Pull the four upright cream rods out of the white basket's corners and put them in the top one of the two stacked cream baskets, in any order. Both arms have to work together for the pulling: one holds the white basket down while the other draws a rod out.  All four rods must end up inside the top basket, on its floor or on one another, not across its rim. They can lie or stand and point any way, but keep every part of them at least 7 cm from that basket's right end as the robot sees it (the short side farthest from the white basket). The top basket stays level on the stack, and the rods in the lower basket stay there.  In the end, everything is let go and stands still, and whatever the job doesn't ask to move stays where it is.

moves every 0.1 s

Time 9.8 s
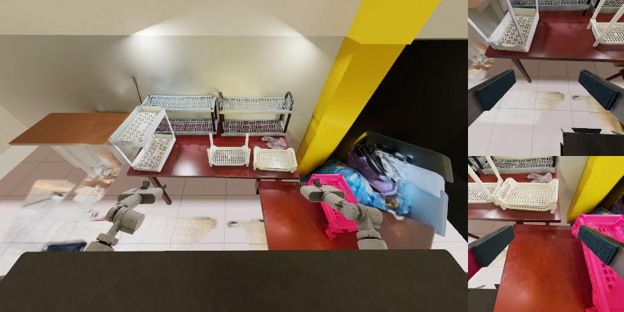C549 R601691368497566575600501503094e609639238 L393694364497567574600501503094e392639236 E500548

R498498498500498500500 L507498499 B500500499
R497498494500496500500 L517495499501502500500
R494496490501492501500 L531491497502504499494
R492494487502489502500 L541488494502504499494
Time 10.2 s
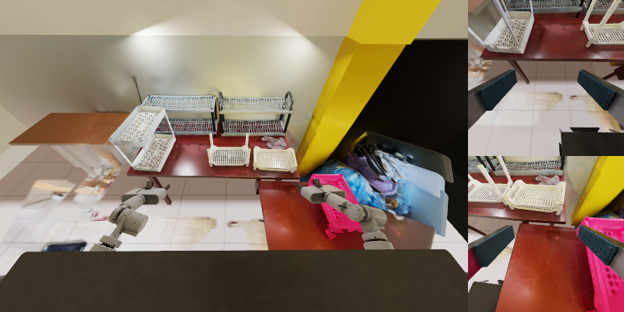C549 R598688366488564576599503513094e616638237 L401691363500566575600501500090e396640234 E500548

R489491483502486502494 L551486493502505499492
R485488480503482502494 L557485492502506499493
R484487478503480503493 L558483492502506499491
R484486478503481503495 L558483492502505499493
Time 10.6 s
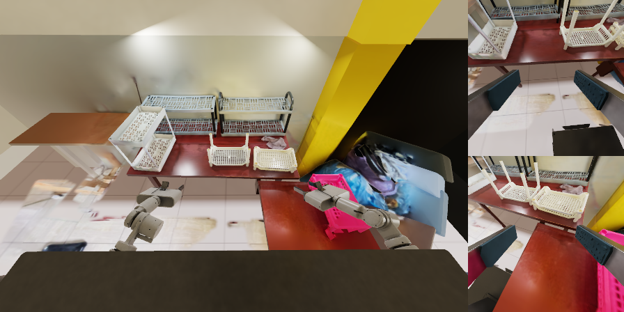C549 R589681358464559572591506541086e638630234 L425685359507564576600500491079e407640231 E500548

R484486478503481503495 L558483492503505499492e514500498
R484486478502480503500 L558483492503506499494e506500501
R485486479502481503494 L557483492502507500492
R483485479503481504495 L557482492502506499493
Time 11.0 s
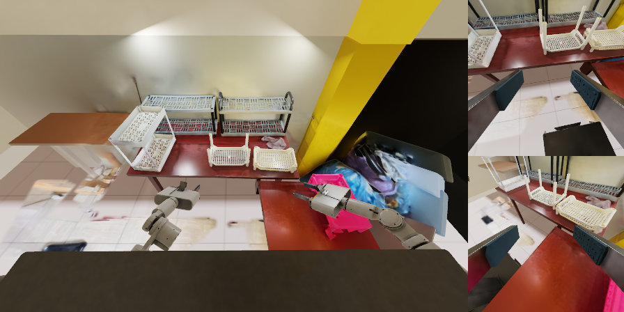C549 R581673348440553560574506567080e652621236 L449678356515561578598500482069e414640230 E500548

R482485478502481504494 L557481493503506499491e513499506
R483485478502481504500 L558482493503506499493e508500511
R483485479503481504495 L557481493503506500492
R483485479502481503500 L557481492503506499494
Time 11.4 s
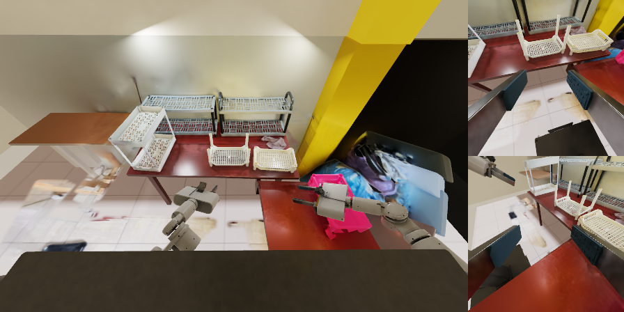C549 R572666339422546541549506587073e652620240 L474672352522558578596500472058e421639233 E500548

R483486479503480503494 L557481492503506499492e514497515
R482485479503480503495 L557480493503505499493e510497522
R483485480502481503495 L556480494503506499491
R484486481503482503500 L558480493503506499493
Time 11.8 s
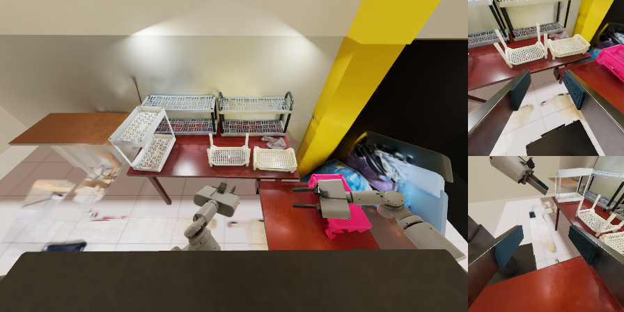C549 R564659330410540518520502598066e651619249 L498666348530556577593500464047e428637239 E500548

R487489484502485502500 L552481494503505499493
R490492487501488502500 L545482495502505499495e515493519
R494495491501492501500 L532486496502503499500e506495522
R496497494501495500500 L521489499
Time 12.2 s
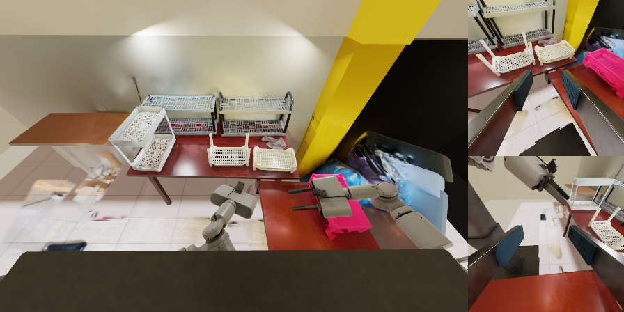C549 R559654325407537504504499600066e649619256 L515661346535554577591500459042e434634245 E500548

R499501497 L511493500
R501503499 L504495501
R502503499 L502496501
R502503499 L502496501
R502503499 L502496500
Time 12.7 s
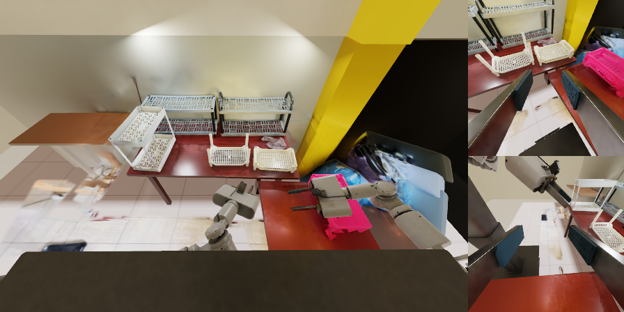C549 R559654324407537503502499600066e648619256 L516660346535554577591501458042e434634246 E500548

R502503499 L502496500
R501502500 L501497501
L501498500
hold
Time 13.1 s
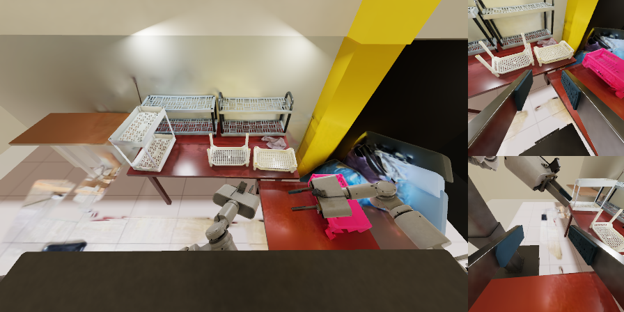C549 R559654324407537503502499600066e648619257 L517660346535553577591500458042e434634247 E500548

hold
B505500501
B510500501
B514500502
B517499502
B518499503
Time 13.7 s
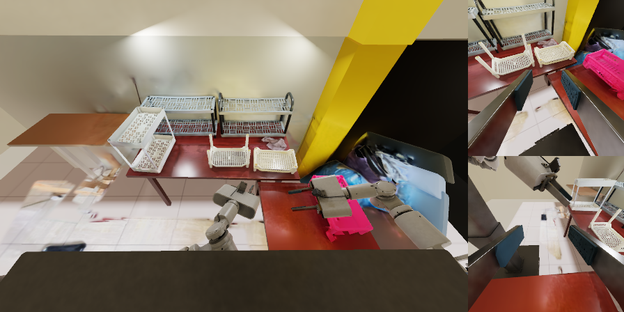C548 R559656326407537502501499600066e649621259 L516661348534553577591500459042e435635247 E500548

B519499503
B519499503
B519499503
B518499503
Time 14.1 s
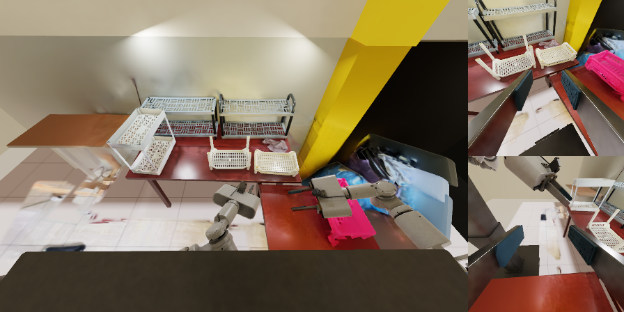C548 R563649329407537502502499600066e652614262 L520654351535553577591500459042e438628251 E500548

B518499503
B518499503
B518499503
B519498503
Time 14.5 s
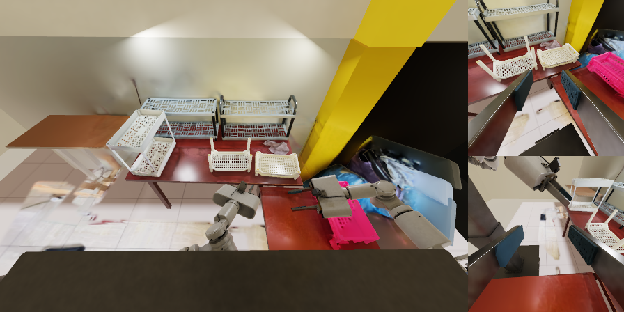C548 R559654326407537503502499600066e649619258 L517659348535553577591500458042e435634248 E500548

B519498503
B519498503
B519498503
B518499503
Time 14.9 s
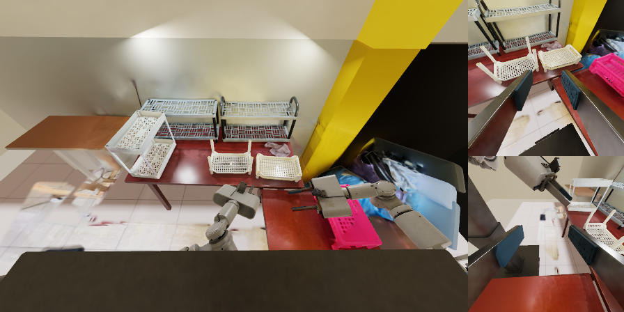C549 R561659325407537502502499600066e650624258 L518664347535553577591500459042e437638247 E500548

B518499503
B518499503
B518499503
B519498503
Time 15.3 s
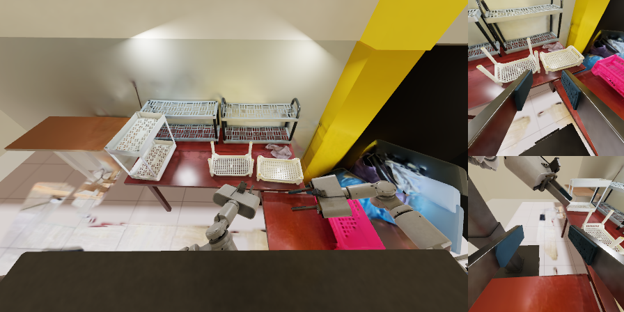C549 R559654325407537502502499600066e648620258 L516660347535553577591500459042e434634247 E500548

B519498504
B519498504
B518499503
B518499503
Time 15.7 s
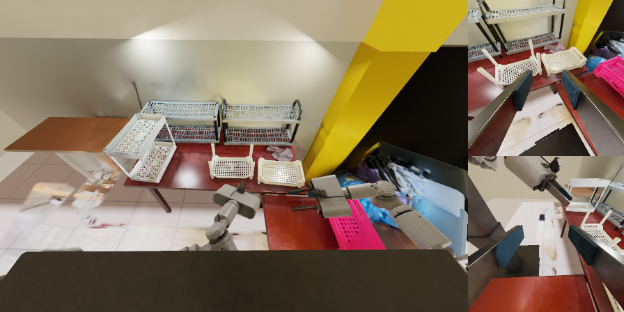C548 R559654327407537503503499600066e648620259 L517660349535553577591500458042e434634249 E500548

B518499503
B518499503
B519499503
B519499503
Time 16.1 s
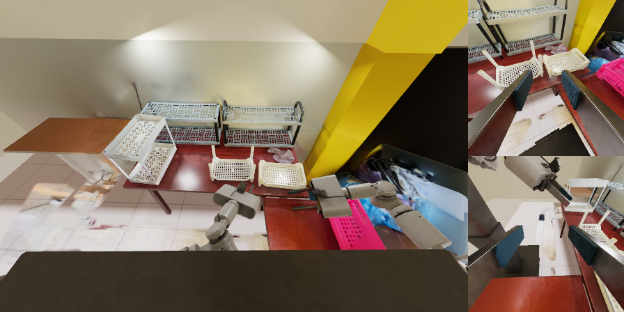C548 R558654325407537502502499600066e648619258 L515659347534553577591500459042e434633246 E500548

B519499503
B518499503
B518499503
B518499503
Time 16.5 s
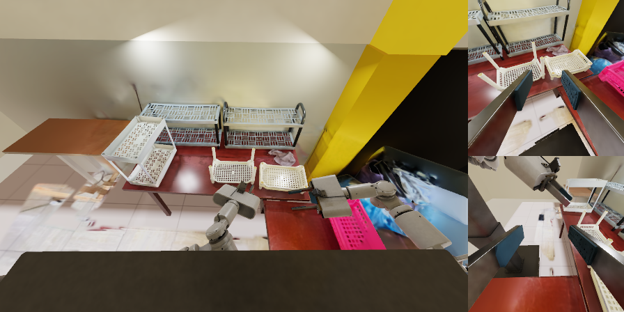C549 R558654326407537503503499600066e647619258 L515660349535553577591500458042e433634249 E500548

B518499503
B519499503
B519499504
B519499504
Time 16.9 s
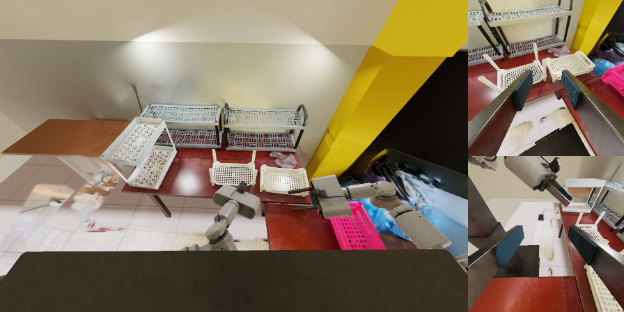C549 R562656326407537502502499600066e652621258 L520661348535553577591500459042e438635248 E500548

B518499503
B518499503
B518499503
B518499503
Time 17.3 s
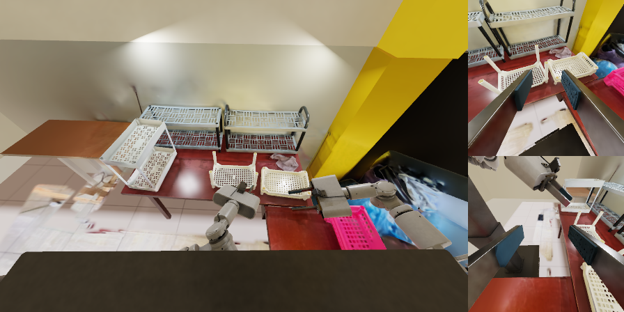C549 R560657327407537503502499600066e649622259 L518662349535553577591500458042e435637249 E500548

B519500503
B519500503
B519500503
B519500503
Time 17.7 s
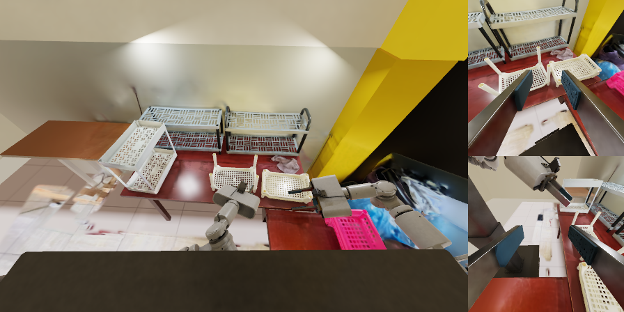C549 R561654325407537504504499600066e649620256 L519660348536553577590500457042e435634249 E500548

B518500503
B518500503
B518500503
B518501503
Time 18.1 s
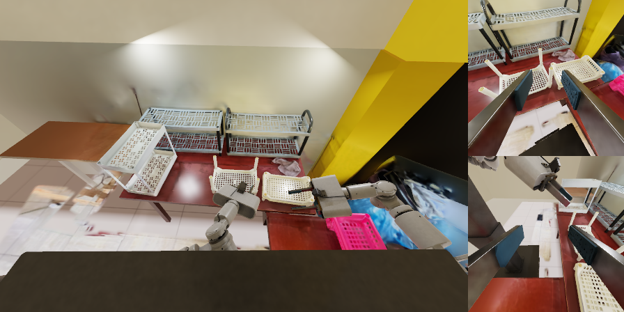C549 R561657324407537502502499600066e650622257 L518662346534553577591500459042e436637246 E500548

B519501504
B519501503
B519500503
B519500503
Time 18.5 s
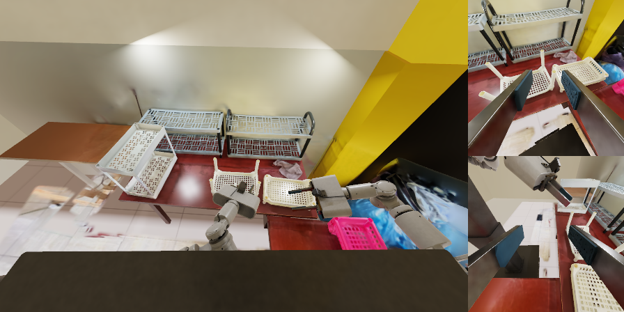C548 R558654326407537504503499600066e647619258 L516659349536553577591500457042e433634250 E500548

B518500503
B518501503
B518501503
B518501503
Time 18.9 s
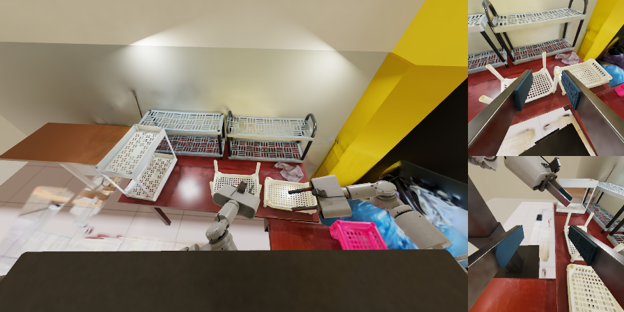C549 R559656328407537503502499600066e648622260 L516662350535553577591500458042e434636250 E500548

B519501503
B519500504
B519500504
B519500503
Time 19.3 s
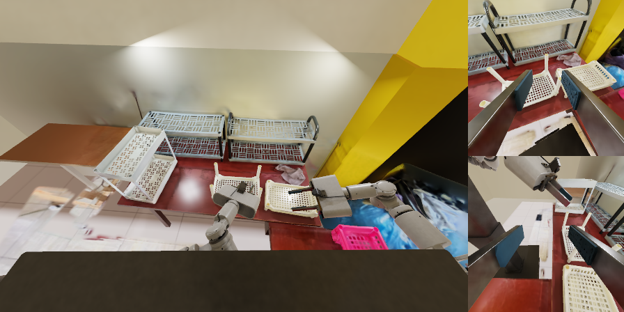C548 R559654325407537502502499600066e649620258 L517660347535553577591500459042e435634247 E500548

B519501503
B518501503
B518501503
B518501503
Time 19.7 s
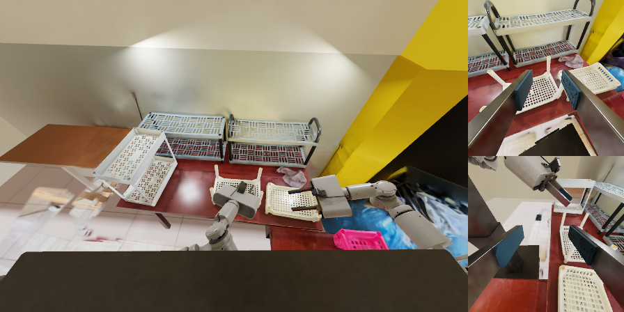C548 R566655324407537503503499600066e655620256 L523660346536553577591500458042e441634247 E500548

B518500503
B519500503
B519500503
B519501503
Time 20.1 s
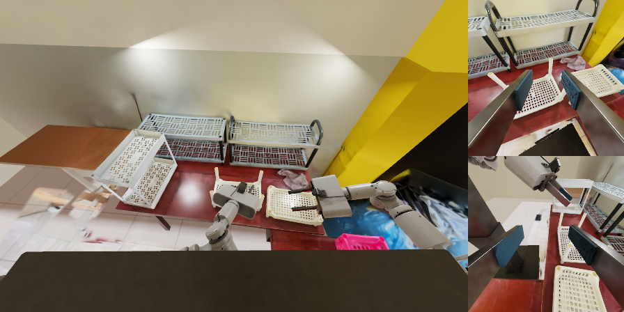C548 R557653323407537503502499600066e646618256 L514658345535553577591500458042e432632245 E500548

B519501503
B519501504
B518501503
B518500503
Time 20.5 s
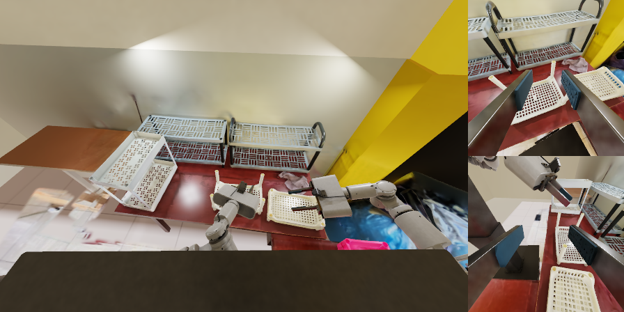C548 R557654326407537502502499600066e646619259 L514659348535553577591500459042e433634248 E500548

B518500503
B519500503
B519501503
B519501503
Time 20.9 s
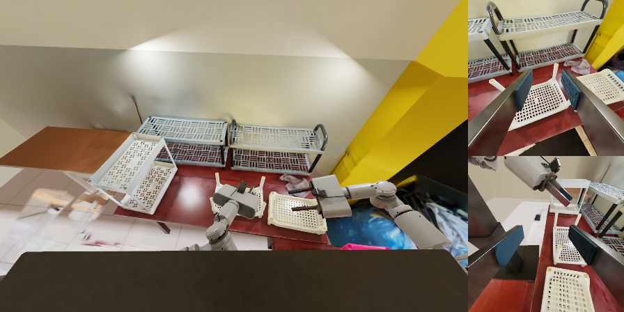C549 R562656324407537502502499600066e652621256 L519661345534553577591500459042e438635245 E500548

B519501504
B518501504
B518500503
B518500503
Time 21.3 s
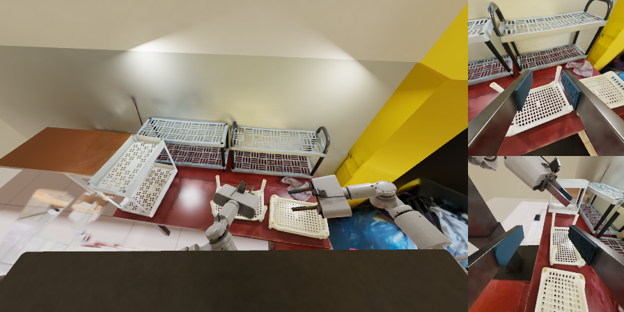C549 R559654325407537502502499600066e648619258 L516660347535553577591500459042e434634247 E500548

B519500503
B519501503
B519501503
B519501503
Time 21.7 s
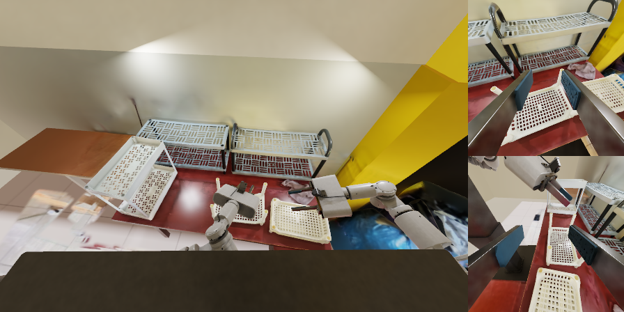C549 R557658324407537503503499600066e646623255 L515663346536553577591500458042e432638247 E500548

B518501503
B513501502
B508501502
hold
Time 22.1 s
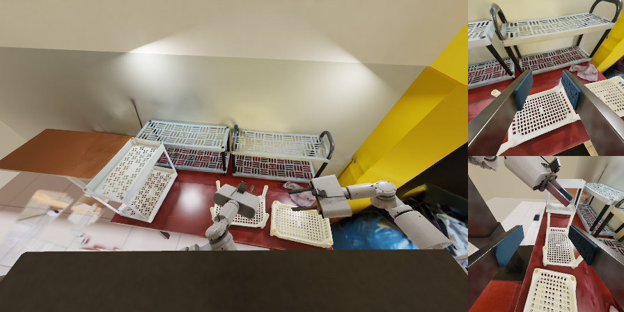C548 R559655327407537503503499600066e648620258 L517660349536553577591500458042e434635250 E500548

hold
hold
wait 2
R500507500e500507500 L500507500e499507501
R500514500e500514500 L500514500e499514501
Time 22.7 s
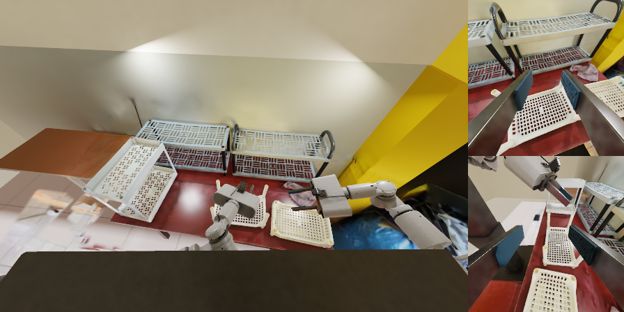C548 R559655327407538504503499600066e648621258 L517660349536553577591500458042e434635250 E500548

R500518500e499517500 L500518500e499516500
R500516500e501518500 L500516500e500519500
R500518500e501519500 L500518500e500520500
R500518500e500517500 L500517500e499518500
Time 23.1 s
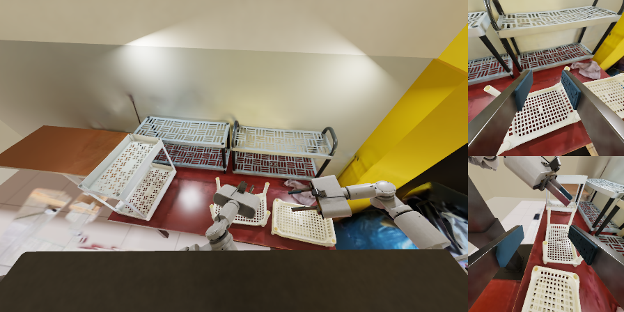C549 R558658323407537503503499600066e646623254 L516663345536553577591500458042e433637247 E500548

R500517500e500517500 L500517500e499517500
R500517500e500517500 L500518500e499518500
R500518500e500518500 L500518500e500518500
R500517500e500518500 L500517500e500518499
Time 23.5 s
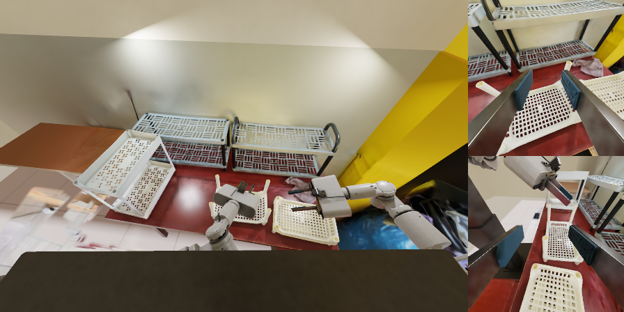C549 R557659326407537503502499600066e646624258 L515664348535553577591500459042e432639249 E500548

R500517500e500517500 L500517500e500517500
R500518500e500517500 L500517501e499517500
R501518500e500517500 L500517500e499517500
R500517500e500517500 L500518500e499518499
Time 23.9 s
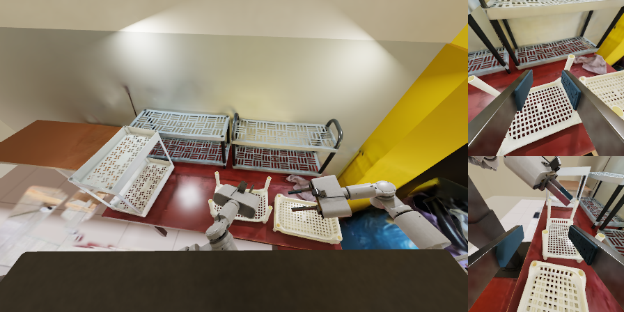C548 R556656331407537503503499600066e644621262 L514661353536553577591500458042e431635255 E500548

R500517500e500518500 L500518500e500518499
R500517500e500518500 L500518500e499518500
R500517500e500517500 L500517500e499518500
R500518500e500517500 L500517500e499518499
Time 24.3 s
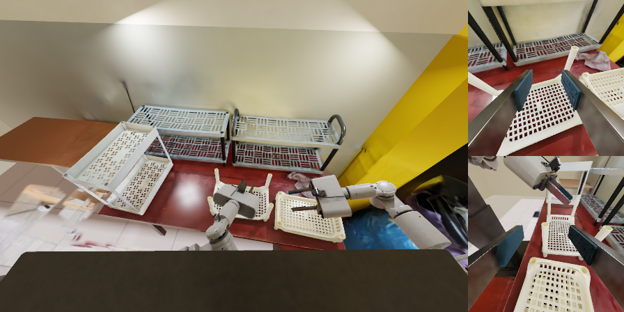C548 R558654327407537501501499600066e648619260 L515659348534553578592500460042e434633248 E500548

R500518500e500517500 L500518500e499518499
R500517500e500517500 L500518500e499518499
R500517500e500517500 L500517500e499518500
R500512500e500511500 L500511500e499512500
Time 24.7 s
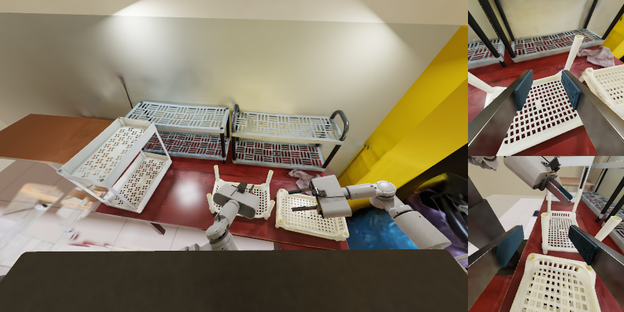C549 R559653328407537503503499600066e648618260 L517658350535553577591500458042e434632251 E500548

R500506500e500505500 L500506500e499506499
R500502500e500503500 L500503500e500504499
R500502500e500504500 L500502500e500504500
R500503500e501504500 L500503500e500505500
